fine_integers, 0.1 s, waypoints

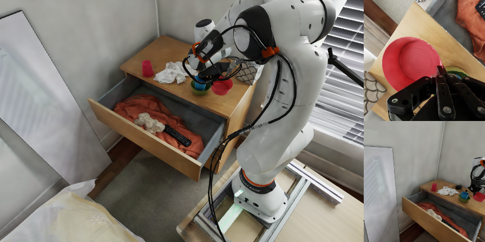R 446 -280 134, -11 -19 -98, 61 76 -22, 2. Camera -41 436 888, 44 -44 -78, -71 -70 0
44565,-28006,13394,-10181,-29066,3315,192

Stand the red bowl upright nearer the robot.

43215,-29184,13986,-10332,-28433,3844,0
